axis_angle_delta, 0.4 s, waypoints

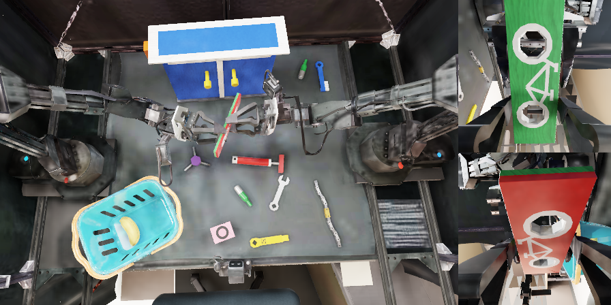R 46 4 220, -4 100 0, 0 0 -100, 53. L 18 25 219, -39 -92 1, 0 1 100, 50. Camera -182 14 814, 25 -1 -97, -5 -100 -1

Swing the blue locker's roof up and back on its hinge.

right position: 0.1 -0.9 0.0; rotation: -0.07 0.18 -0.98 0.7; gripper: 6.4
left position: 0.0 0.0 0.0; rotation: -0.55 0.47 -0.69 0.4; gripper: 3.8
